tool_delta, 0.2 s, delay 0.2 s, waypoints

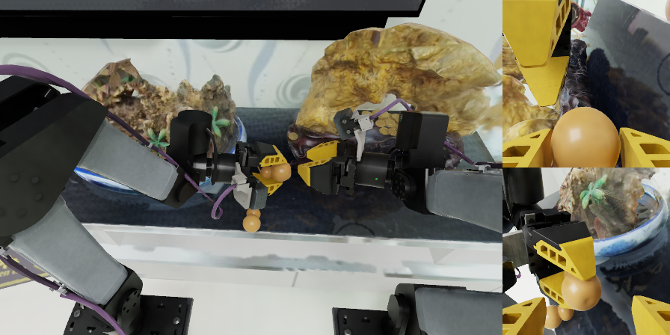R 96 408 335, -91 22 36, 42 33 85, 55. L 42 441 338, 97 22 8, -16 89 -43, 39. Camera 546, -2 78 62, 100 3 0

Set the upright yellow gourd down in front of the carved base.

R489493501505499502501 L500487496505498507494
